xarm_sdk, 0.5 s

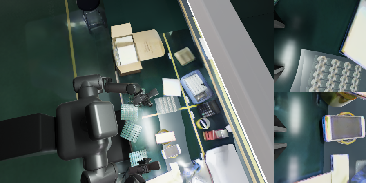R 256 -278 46, 47 2 -88, 4 -100 0, 22. L 364 177 10, 41 9 -91, 23 -97 1, 70. Camera 197 -114 1213, 7 31 -95, 98 -22 0
right.set_servo_cartesian([255.7, -277.7, 45.7, 179.9, -27.8, 2.6])
right.set_gripper_position(177)
left.set_servo_cartesian([363.9, 176.9, 10.0, 179.6, -25.0, 13.5])
left.set_gripper_position(555)

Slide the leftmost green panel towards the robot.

right.set_servo_cartesian([255.5, -277.5, 45.7, 179.9, -27.8, 2.6])
right.set_gripper_position(167)
left.set_servo_cartesian([335.8, 195.9, 9.0, 179.6, -25.0, 13.5])
left.set_gripper_position(557)
